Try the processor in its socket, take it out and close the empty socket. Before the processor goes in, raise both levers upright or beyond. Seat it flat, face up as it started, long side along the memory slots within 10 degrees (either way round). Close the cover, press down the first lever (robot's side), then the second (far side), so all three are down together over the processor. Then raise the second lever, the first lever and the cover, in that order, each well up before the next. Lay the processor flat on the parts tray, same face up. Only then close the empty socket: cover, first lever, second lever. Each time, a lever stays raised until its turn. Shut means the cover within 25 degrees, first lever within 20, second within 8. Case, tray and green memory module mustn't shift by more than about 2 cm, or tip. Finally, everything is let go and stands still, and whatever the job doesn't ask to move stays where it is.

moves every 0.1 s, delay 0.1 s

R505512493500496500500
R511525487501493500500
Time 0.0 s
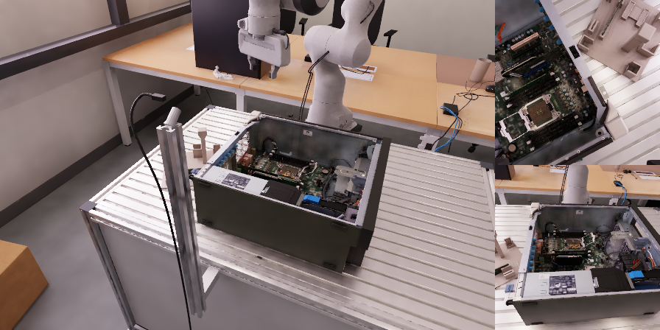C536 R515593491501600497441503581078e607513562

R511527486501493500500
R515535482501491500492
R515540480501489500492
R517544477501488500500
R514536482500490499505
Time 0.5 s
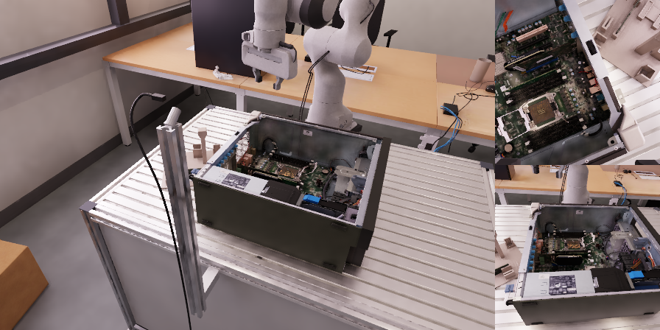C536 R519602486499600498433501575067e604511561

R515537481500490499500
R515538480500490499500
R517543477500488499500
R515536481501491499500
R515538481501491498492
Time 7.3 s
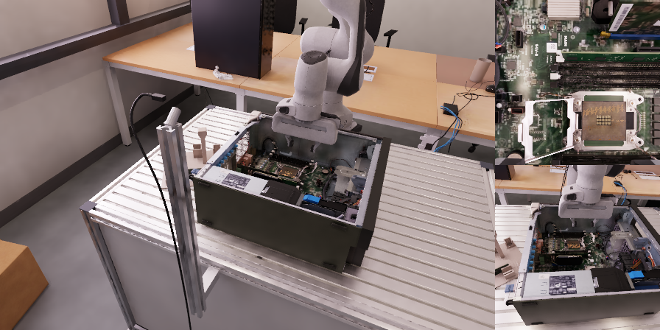C536 R546646469499600499409499542060e578505532

R497495517
R498496514
R498497512
R499497511
R499498508
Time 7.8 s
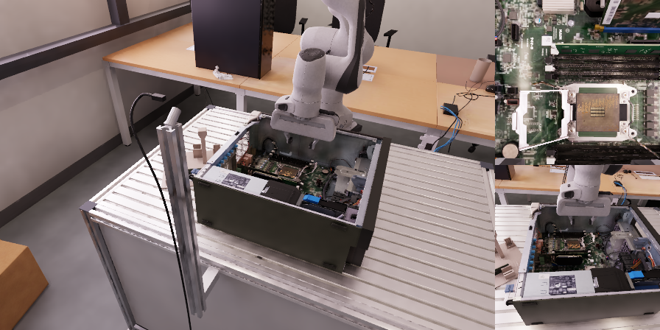C536 R545645472499600499409499542060e579505535

R499498505
R500499502
hold
hold
R502501499
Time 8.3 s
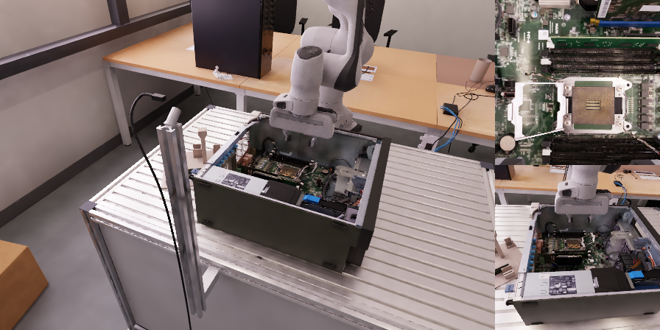C536 R545644474500600500409500542060e581505537

hold
hold
hold
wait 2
R492489509
R483477518
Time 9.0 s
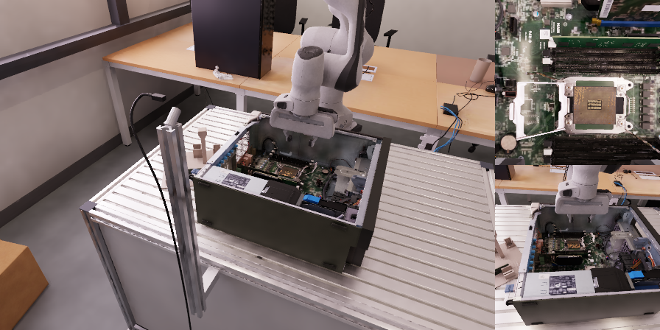C536 R545644474500600500409500542060e582505538

R472461530
R464448539
R463452543498501502500
R466461544497502503500
R470473543498503503500
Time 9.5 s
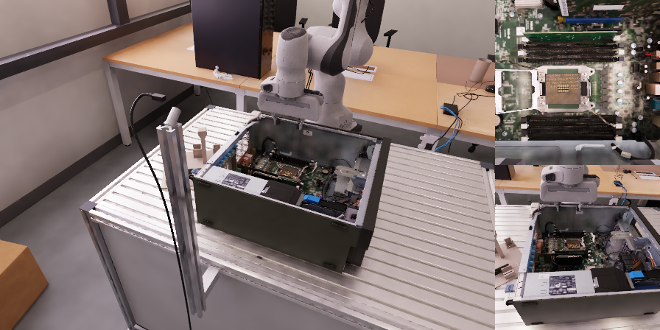C536 R534632484502600502410501544060e591506551

R479485533498502502500e531510516
R479493533499503502500e523506503
R477497534499504502500
R474500537499505501500
R479500530499504501500
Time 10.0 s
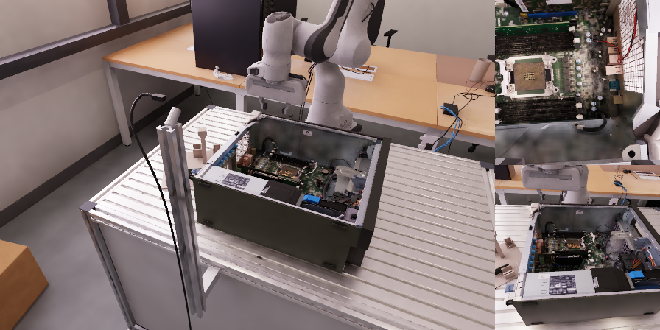C536 R524627497501600500413501550060e602509556

R477500531500504501500
R474500533500504502500
R470501537500505502500
R474501530500504501500
R471501531500504501500
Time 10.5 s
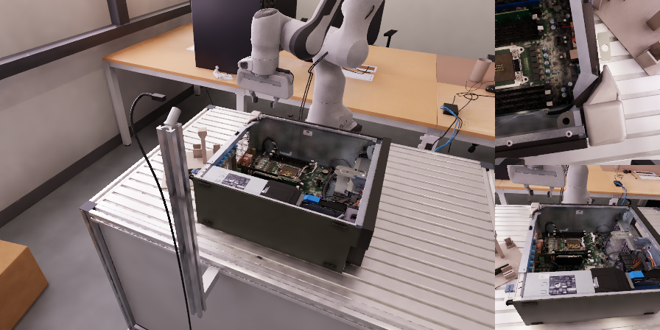C536 R517627509501600500418501557060e603509553

R468502532500505501500
R464503536500506501500
R469504530500505501500
R474506534501506501500
R478508538501507501500
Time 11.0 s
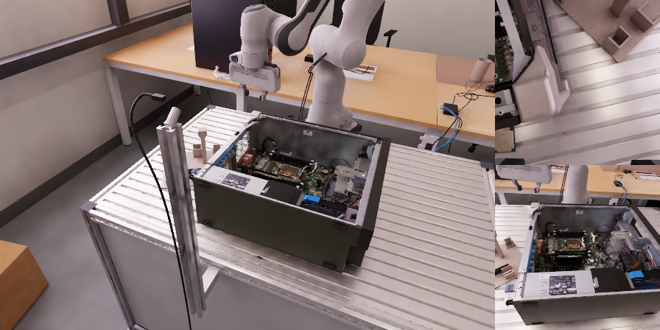C536 R509626520501600499422501563060e601508551

R480509544501508501500
R484508537501506501500
R488509538501507501500
R492510539501508501500
R494510540501508501500
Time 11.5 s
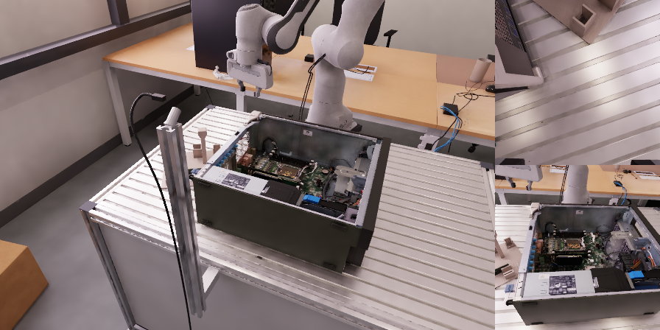C536 R505628535501600499431502572060e598507549

R495510539501507501500
R496510533501506502500
R496509527501505502500
R497509522501503502500
R497508519501502501500
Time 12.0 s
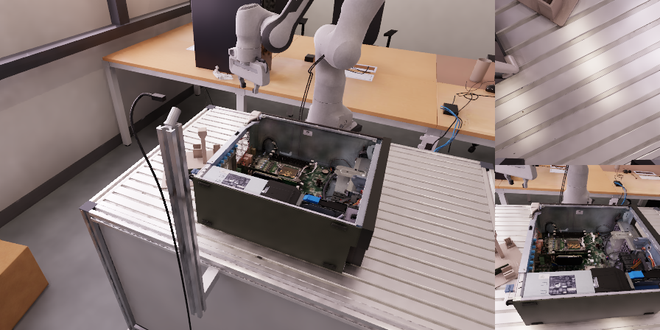C536 R505630547501600499439502579060e597507548

R497507516501502501500e490499507
R497507515e491499507
R496506514501501502500
R496506512501502502500
R496506510
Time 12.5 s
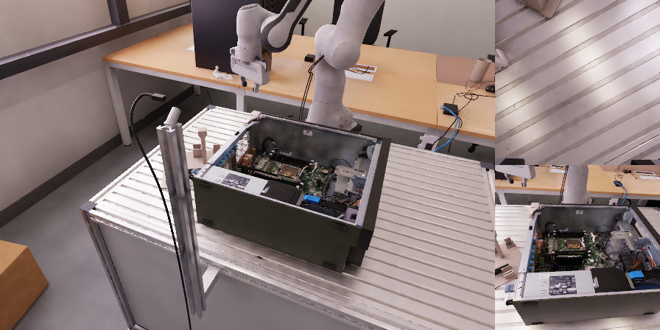C536 R505631552501600498442502581060e597507549

R496506508
R496505507
R496505506
R496505505
R495504505
R495504505
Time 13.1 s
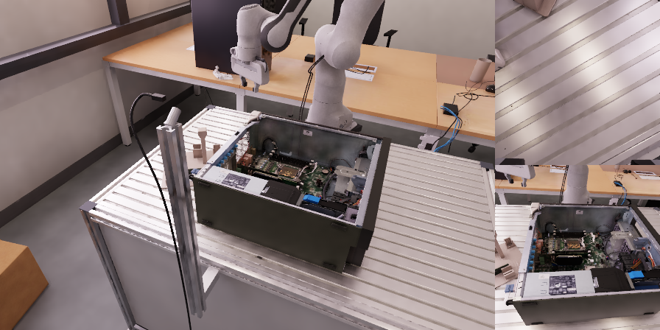C536 R505631553501600498443502582060e596507549

R496504504
R497503501
R498502499
R498500498
R498499498
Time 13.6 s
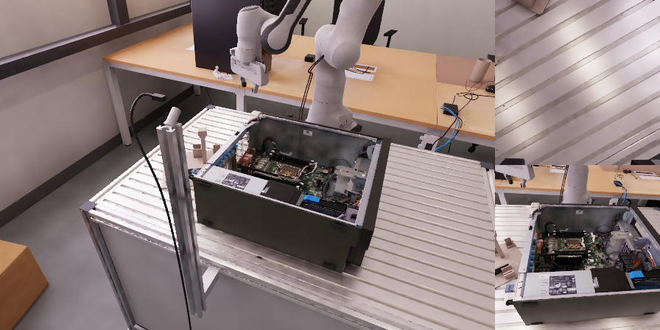C536 R505633554500600499442500582060e594506549

R498498498
R499498498
hold
hold
hold
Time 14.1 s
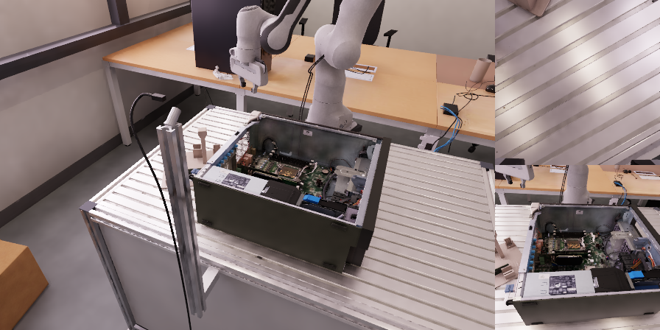C536 R504633554500600500442500582060e594506549

hold
R501500501501500500500e500500499
R501501501502500499500e498500498
R501503502505500499500e495499497
R501506503507499499500e490498495
R500509503510499499500e485497492
R500512502512498499500e479496490
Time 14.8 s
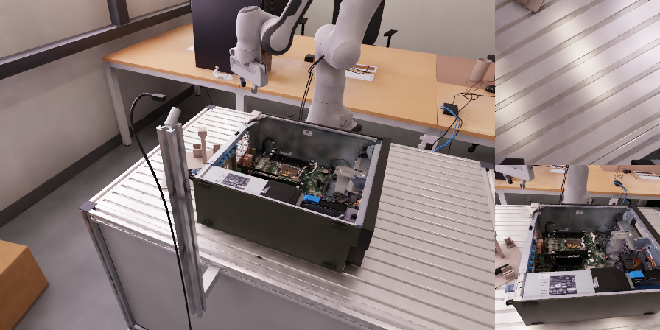C536 R504633555500600504442497581060e593506549

R499515502514497499500e474496488
R499518501514497500500e469496486
R499521500514496501500e465496486
R500524497513495501500e461497486
R502527492512493502500e459498487
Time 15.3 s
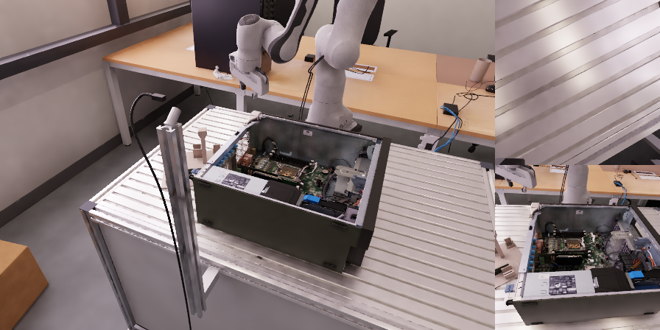C536 R504637554499598522438482577060e586505546

R504529487510492502500e456500488
R507531483507491502500e455501489
R510533478504491502500e454503491
R514534474501490501500e454504493
R519535471498490500500e453506495
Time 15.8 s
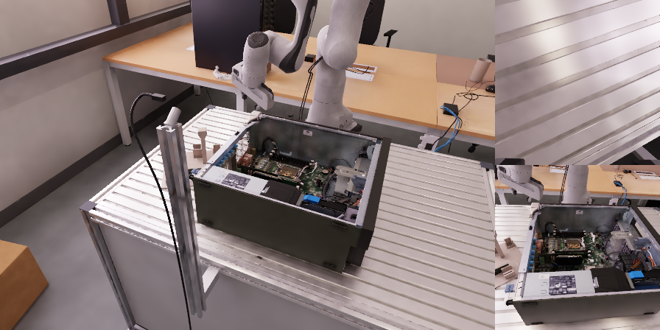C536 R507647549492594534431470565060e573505543

R524535468495490499500e454508497
R528534466493490498500e454509499
R532532465490490497500e455511501
R535530464489491495500e457512503
R538526465488492494500e459513505
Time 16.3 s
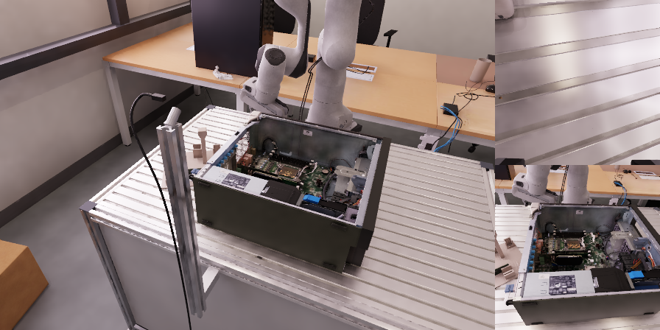C536 R517658537486595528421472555060e560507541

R539523467487493493500e461513506
R539519469486493492500e463514508
R537516472486494492500e466514509
R535513474487495491500e468514510
R532510477488496491500e472513510
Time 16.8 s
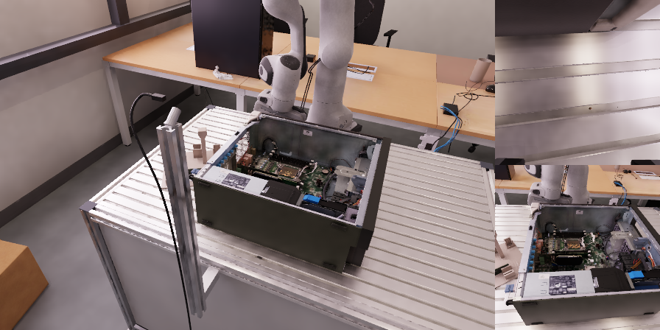C536 R532664526491599513414485549060e549511542

R529508480489497492500e475512510
R524505483491497493500e479511509
R518504486492498494500e483509509
R512502489494499496500e488507508
R506501492496500497500e491505507
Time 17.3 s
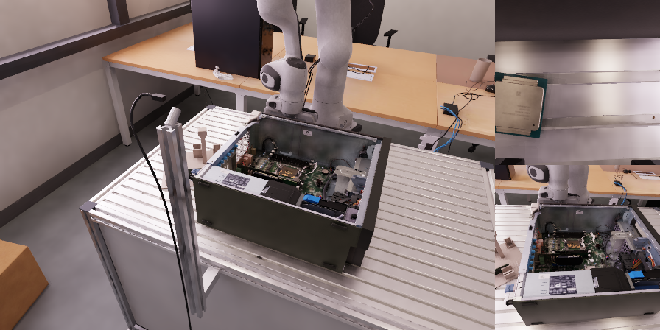C536 R542667521498600503411497545060e542514543

R503501494497500498500
R501500496497500498500
R501500496
R501500496
R501500496
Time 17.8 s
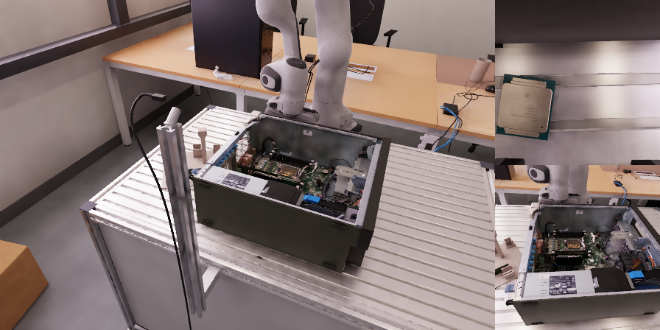C536 R543667520499600501411498545060e541514544

R501500497
hold
hold
hold
hold
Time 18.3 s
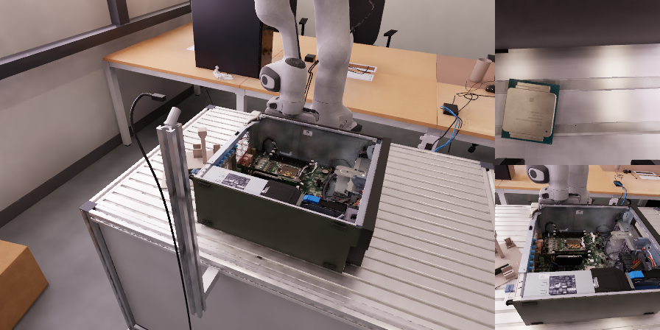C536 R543667519500600499411500546060e540515545

hold
hold
R506506491501504500500
R511511483501508500500
R511512483501508501500
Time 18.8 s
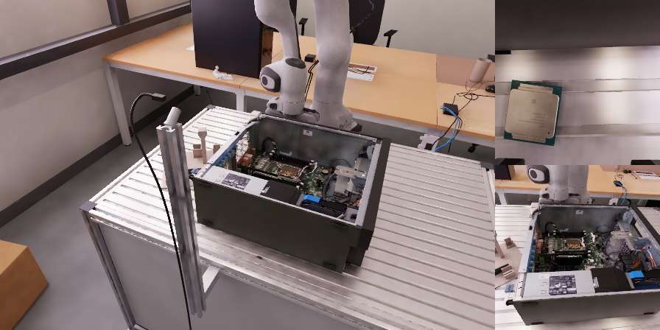C536 R544667518501600499411501546060e539516546

R511516482501509501500
R510517484501509501500
R509517485501509501500e473519496
R507514489501507500500e478515495
R506514492502505501500
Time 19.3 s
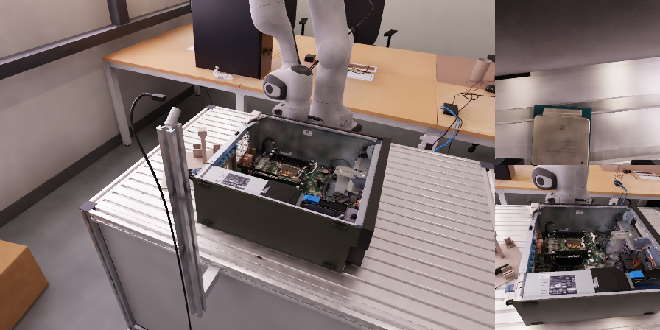C536 R548671511501600498416502553060e533520545

R504514494502503501500
R504514495502502502500
R504514495502502502500
R503513496502502502500
R502511497502501502500
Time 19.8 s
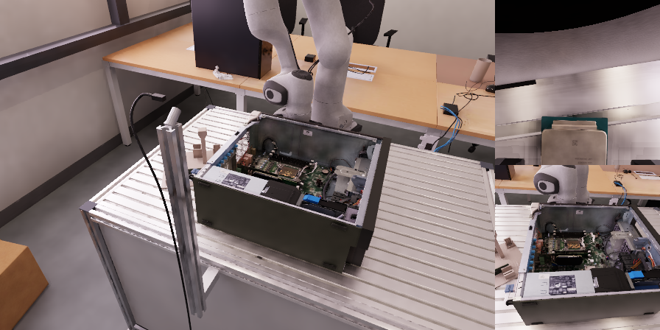C536 R549674509502600498417503556060e527524546

R501510499502501502500e490508487
R501509500502501502500e492506486
R500509501503501502500
R500509503503501502500
R500508504503501502500
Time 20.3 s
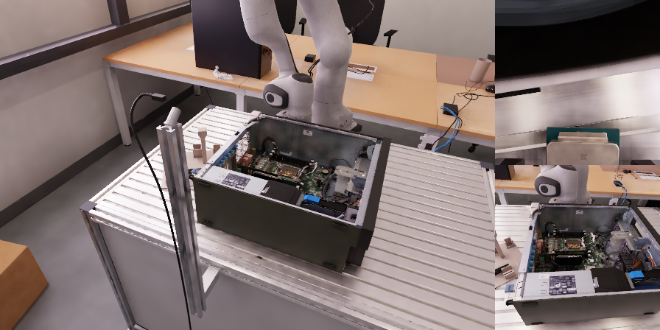C536 R549676507502600497417503556060e524527545

R500507506503501502500
R500507506503501502500
R500506506503502502500
R500505506503502502500
R501504504503501502500
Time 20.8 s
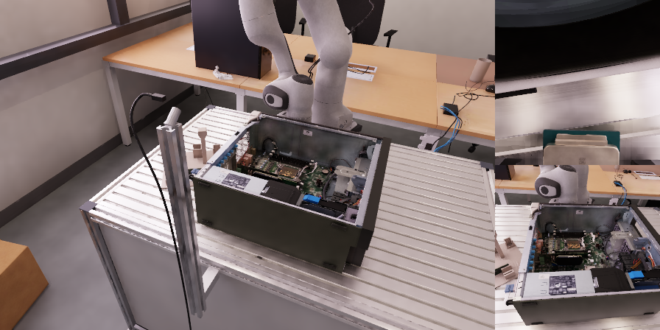C536 R549677508501600498417502556060e523528544

R501503502
hold
hold
hold
hold
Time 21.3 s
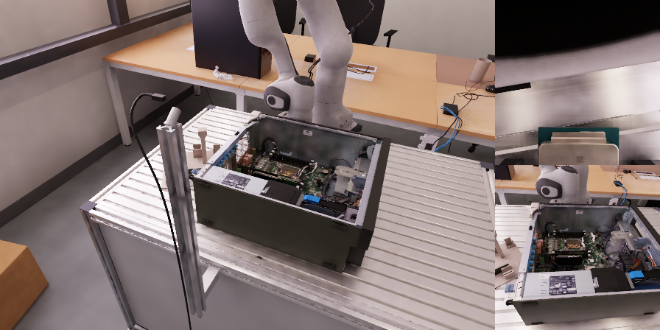C536 R549678508500600500418500557060e523528543

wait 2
R500500501500500500495
R500500501500500500495
R500500501500500500494
R500497501500500500494e500500499
R500497501500500500495
R500497501500500500494e500500500
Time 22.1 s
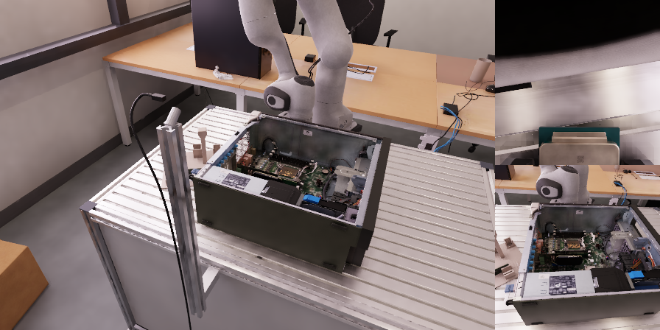C536 R549678508500600500418500557047e523528542

R500497501e500500500
R500497501e500500500
R500497501e500500500
R500497501500500500495e504497499
R500497501500500500495e504497499
R500497501500500500495
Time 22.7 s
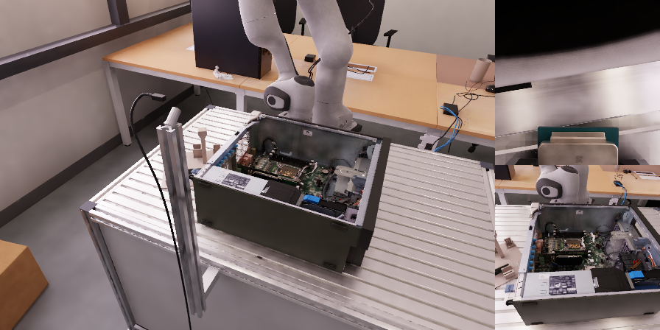C536 R549678508500600500418500557045e523528542

R500497501500500500507
R500497501
R501493503
R502489504
R502486506
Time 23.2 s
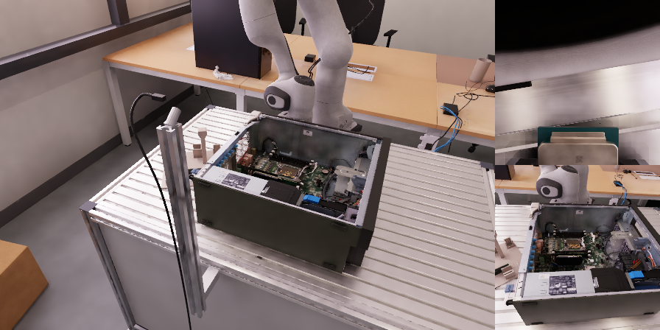C536 R550678509500600500417500556045e524527542

R500485508
R490485515500499500500
R481487521500498500500
R471488528500496500500e520484505
R465490531500495500500e517487506
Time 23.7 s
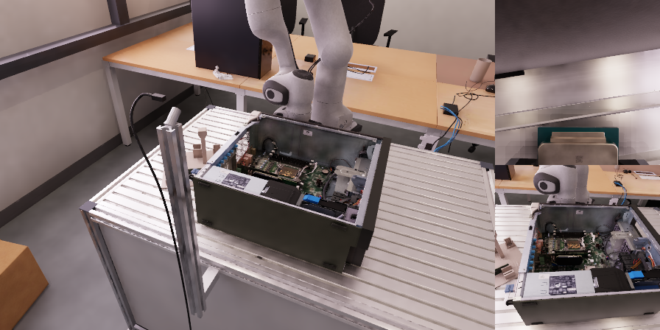C536 R547674513500600500417500556045e529522542

R465491529499494500500
R464493528499493500500
R465495528499493500500
R466496527499493499500
R467498529499492499500
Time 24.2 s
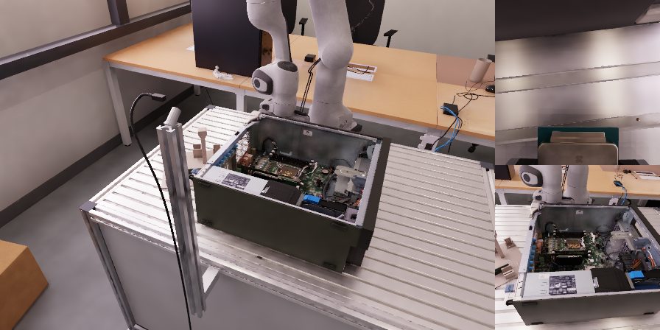C536 R535671525499600501415499552045e534519545

R469499529499492499500
R472501527499493499500
R477501523499494499500
R481503519499494499500
R485504515499495499500
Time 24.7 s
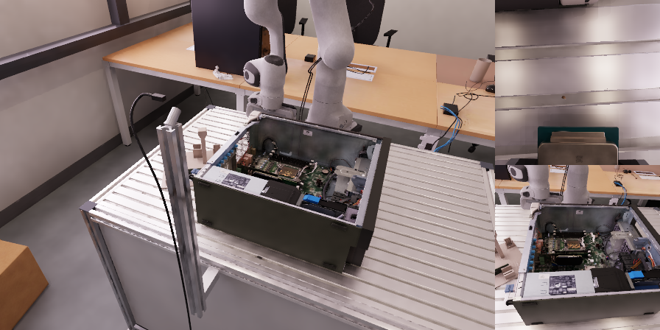C536 R525669536499600501412498547045e535518547

R488505512499495498500
R491506510499496497500
R492507509499496497500
R493507508499496497500
R493507508499496497500
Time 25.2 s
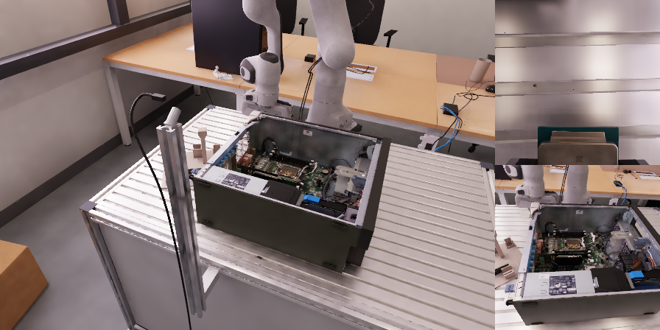C536 R521669540498600501411498546045e535519547

R494507508499496497500
R495507507499497498500
R497507504499497498500
R498507503499497497500
R499507503499498497500
